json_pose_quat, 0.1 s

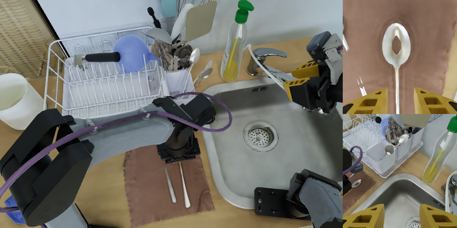R 210 -249 431, 65 57 -51, 66 -75 1, 30. L 168 -2 193, 3 -5 -100, 3 -100 5, 22. Camera -74 21 882, 48 -2 -88, -14 -99 -5
{"right": {"position": [0.210, -0.249, 0.431], "rotation": [0.173, -0.811, -0.309, -0.466], "gripper": 0.030}, "left": {"position": [0.168, -0.002, 0.193], "rotation": [0.027, 0.999, 0.016, 0.016], "gripper": 0.022}}

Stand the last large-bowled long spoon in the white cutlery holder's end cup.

{"right": {"rotation": [0.172, -0.811, -0.310, -0.465]}, "left": {"position": [0.166, -0.002, 0.179], "rotation": [0.010, 1.000, 0.008, 0.007], "gripper": 0.023}}
